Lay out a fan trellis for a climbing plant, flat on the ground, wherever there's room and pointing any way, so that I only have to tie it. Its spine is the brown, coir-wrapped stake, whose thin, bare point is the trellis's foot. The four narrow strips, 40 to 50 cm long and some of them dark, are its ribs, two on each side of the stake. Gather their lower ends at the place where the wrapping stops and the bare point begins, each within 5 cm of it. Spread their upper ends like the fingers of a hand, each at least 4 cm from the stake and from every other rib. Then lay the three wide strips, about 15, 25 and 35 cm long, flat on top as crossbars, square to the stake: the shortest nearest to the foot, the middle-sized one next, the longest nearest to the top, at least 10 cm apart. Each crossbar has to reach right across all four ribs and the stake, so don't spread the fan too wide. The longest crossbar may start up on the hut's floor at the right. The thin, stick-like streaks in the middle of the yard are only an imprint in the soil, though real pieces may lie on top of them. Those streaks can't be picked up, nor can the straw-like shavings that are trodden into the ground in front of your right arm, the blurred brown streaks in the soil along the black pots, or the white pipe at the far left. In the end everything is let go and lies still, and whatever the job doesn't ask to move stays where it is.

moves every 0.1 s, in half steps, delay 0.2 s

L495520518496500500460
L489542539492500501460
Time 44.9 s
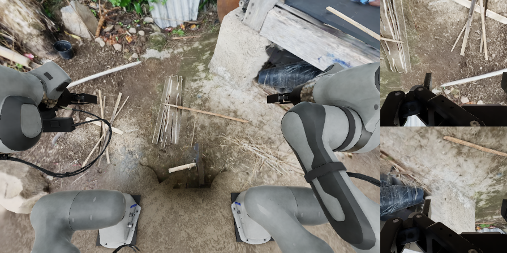C564 R584626343500587549400501498088e572585192 L404626342501589546400501501088e416580195

L479576574486500501460
L475590592484502501465
L473596598482502501474
L473594598482502499483
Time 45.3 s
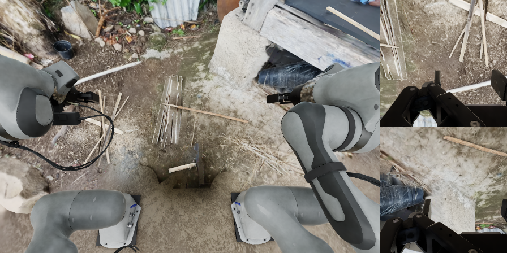C564 R584626343500587549400501498088e572585192 L401637351501592540400501501062e415572207

L473592594482502499492
L473594596484502499500
L475594596484500501500
L475594596482500501500
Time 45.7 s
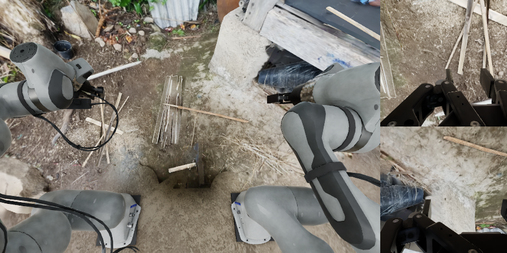C564 R584626343500587549400501498088e572585192 L395658370501596527400500502040e412558242

L477596592482502499500
L475598590482502499500
L478606578482502499500
L483612569482502501500
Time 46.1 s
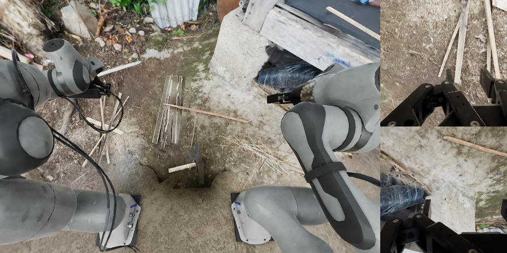C564 R584626343500587549400501498088e572585192 L390679389500599514400500502040e414560277

L489618547484500499500
L492616529486500499500
L497584512492500499500
L499554508
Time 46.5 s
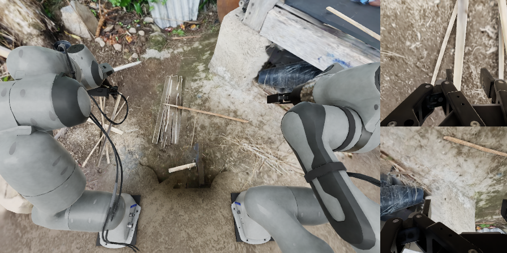C564 R584626343500587549400501498088e572585192 L387704400499600502400499503040e415573303

L502518502
L500506500
hold
hold
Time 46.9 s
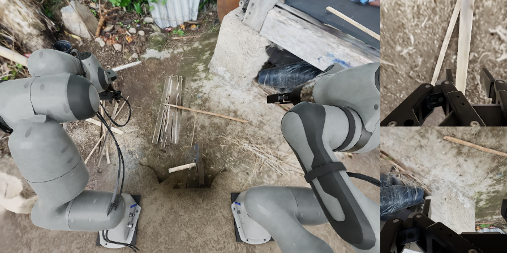C564 R584626343500587549400501498088e572585192 L386714401500600499400500503040e415579310

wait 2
L500506500500502500494
L500512498500500500494
L498516498500500500495
L498518500
L500516500
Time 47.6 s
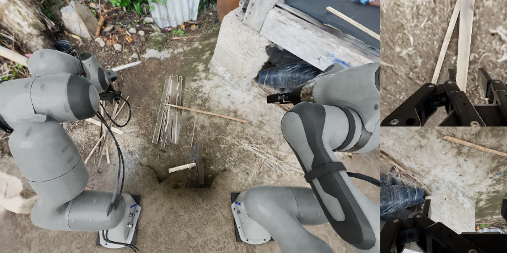C564 R584626343500587549400501498088e572585192 L386715401500600499400500503034e415580311

L500516500
L500512500
L498510500
L500510500
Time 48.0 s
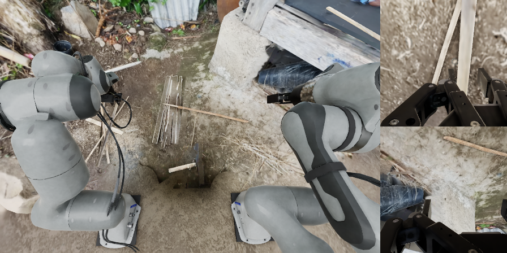C564 R584626343500587549400501498088e572585192 L386718401500600499400500503034e415581312

L500510502
L500508502
L500506502
L500508500
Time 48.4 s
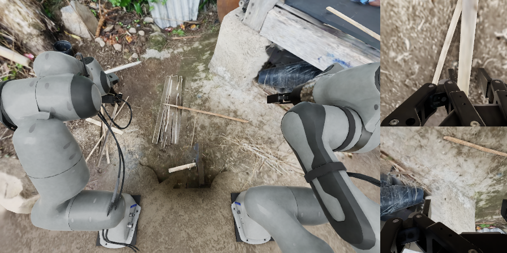C564 R584626343500587549400501498088e572585192 L386720401500600499400500503034e415582313

L500508500
L498508500
L500506502
L500508502
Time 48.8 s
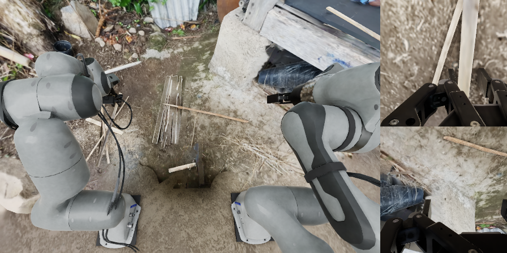C564 R584626343500587549400501498088e572585192 L386721401500600499400500503034e414583314

L500510502
L500512500
L500500500
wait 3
L500500500500500500467
L500500500500500500467
L500500500500500500470
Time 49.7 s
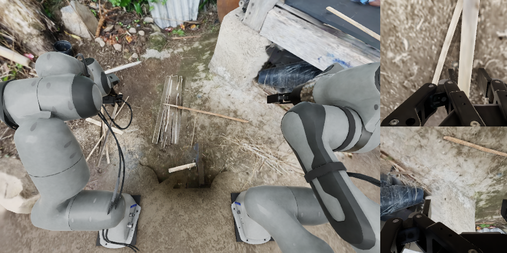C564 R584626343500587549400501498088e572585192 L386721401500600499400500503032e414583314

L500500498500500500479
L500500498500500500484
L500500500500500500484
L500470500500500500484
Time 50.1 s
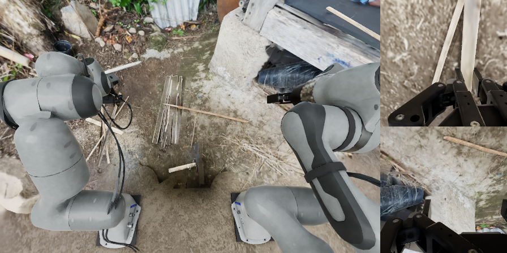C564 R584626343500587549400501498088e572585192 L386721401500600500400500503016e414583314

L500440500
L526398498500486500490
L550382496500472500490
L596412499500462502490
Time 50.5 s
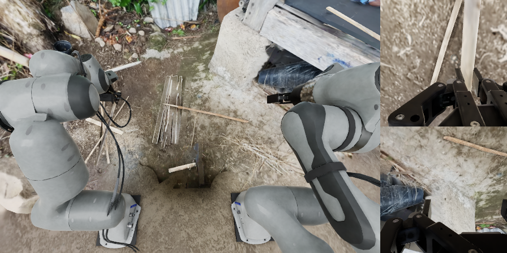C564 R584626343500587549400501498088e572585192 L387713402500600500400500501016e415579310

L616448501500456502490
L633486504502454504490
L633494506502456504490
L629496503502456504490
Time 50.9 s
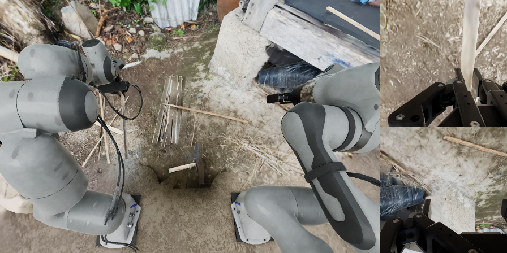C564 R584626343500587549400501498088e572585192 L407697402500600501404501473016e422571300

L629498505502454502490
L631498508502454504490
L631500510502456504490
L631500508502456504490
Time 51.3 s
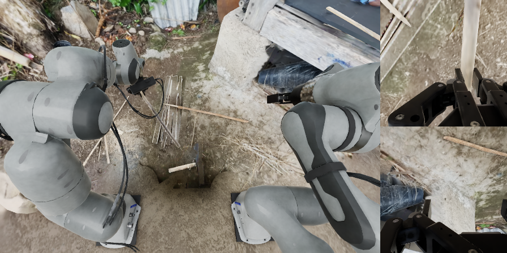C564 R584626343500587549400501498088e572585192 L436697403499600502418500442016e431571299

L629498509502454504490
L629498509500454504490
L633498510500456504490
L633500510500456504490
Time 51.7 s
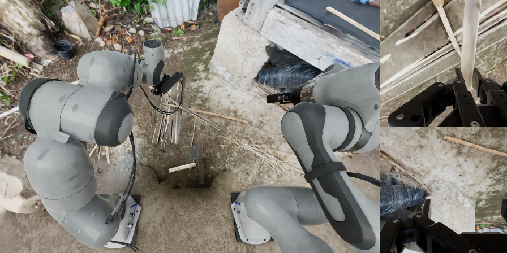C564 R584626343500587549400501498088e572585192 L468697404496600503446500416016e444576300

L633500510500454504490
L631510510500454504490
L629522511500456504490
L601558509500460502490
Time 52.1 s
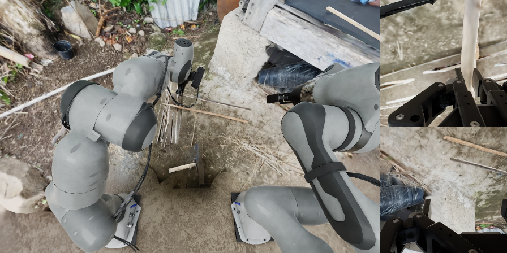C564 R584626343500587549400501498088e572585192 L492698405493600501473500404016e455584302

L575584509500462502490
L531578508500478502490
L513554507
L502514502
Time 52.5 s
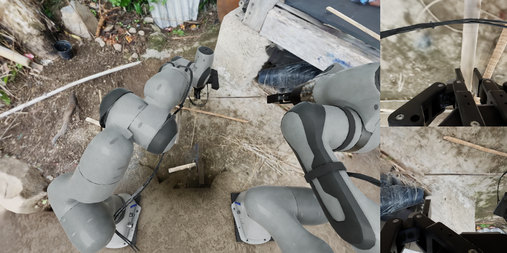C564 R584626343500587549400501498088e572585192 L511711406491600499500499400016e465598307

hold
L502496502
L504496502
L502498500
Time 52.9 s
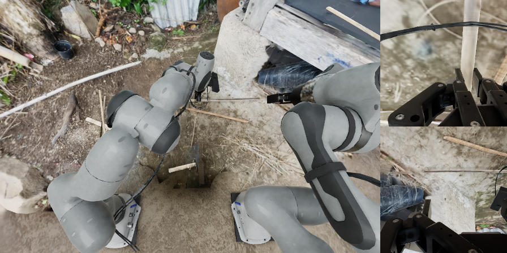C564 R584626343500587549400501498088e572585192 L512716406491600499501499400016e467603308

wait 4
L500510502
L500522502
L502528504
L504526504
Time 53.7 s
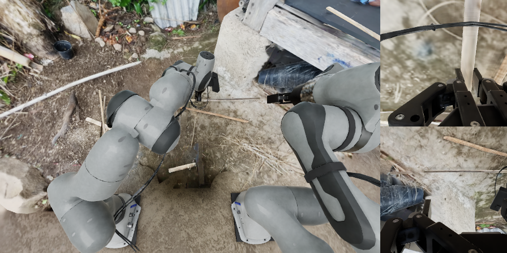C564 R584626343500587549400501498088e572585192 L512716406491600499501499400016e467603309

L502514502
L500510502
L500506502500500498514
L502502502500500498513
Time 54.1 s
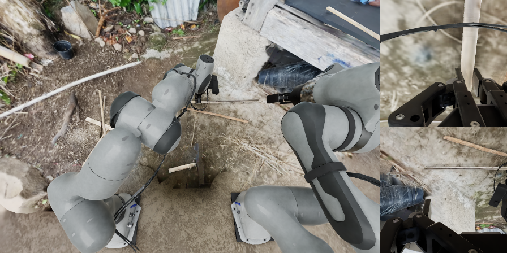C564 R584626343500587549400501498088e572585192 L512721406491600499501499400016e468606309

L500500502500500500513
L500500500500500500505
hold
hold
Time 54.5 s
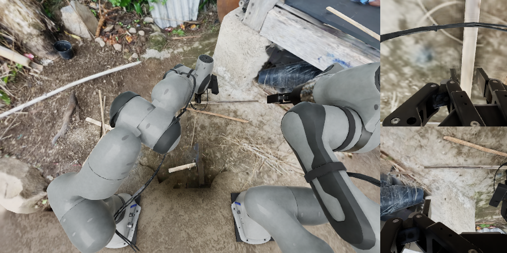C564 R584626343500587549400501498088e572585192 L512721406492600499501499400030e468606310

hold
L498468500502502500500
L496434498502504500500
L458406475500518500507
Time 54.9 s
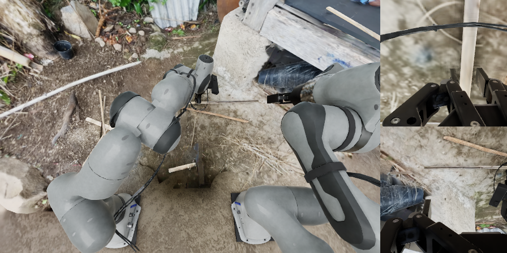C564 R584626343500587549400501498088e572585192 L512721406492600499501499400030e467604309

L420406454498530500507
L385444434500532498505
L374474429500534496500
L372500427500534496500
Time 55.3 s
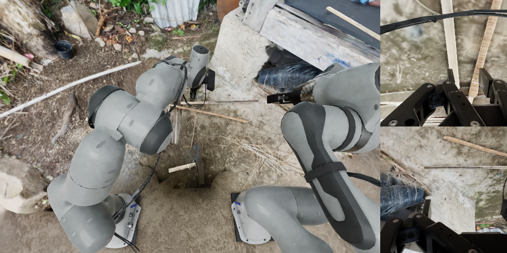C564 R584626343500587549400501498088e572585192 L502703401492600500486499401037e460589303

L373500431500534496500
L374496429502534498500
L374498427500534498500
L374498429500534498500
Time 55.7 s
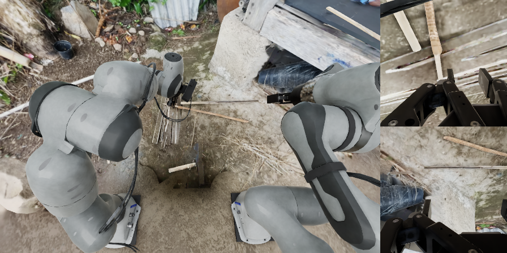C564 R584626343500587549400501498088e572585192 L475702387494600501461499408037e445572293

L375498431500532496500
L375496431500532496500
L374498427500534498500
L375498431500534498500
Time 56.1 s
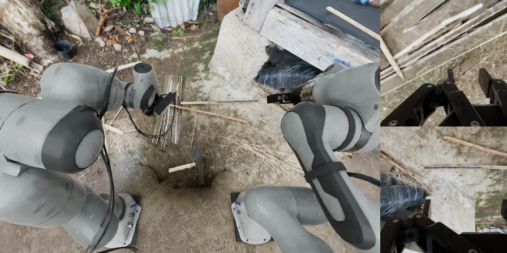C564 R584626343500587549400501498088e572585192 L449701373496600502439499421037e431562282

L375498431500534498500
L373498431498534498500
L375496431498534498500
L377498431498534498500
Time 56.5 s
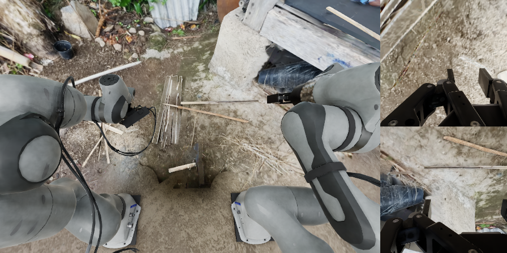C564 R584626343500587549400501498088e572585192 L422701358498600501421499439037e417558271

L374500429500534498500
L381518433500532498500
L389532438498530498500
L435548465498516500500
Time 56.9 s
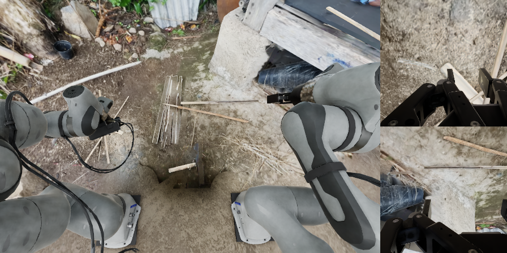C564 R584626343500587549400501498088e572585192 L396701344499600501408499461037e408557260

L475552490
L504534504
L500512502
L496494500
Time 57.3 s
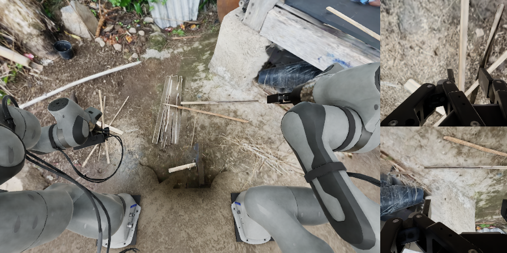C564 R584626343500587549400501498088e572585192 L385710337499600500405499470037e407557264

L498496498
hold
hold
hold
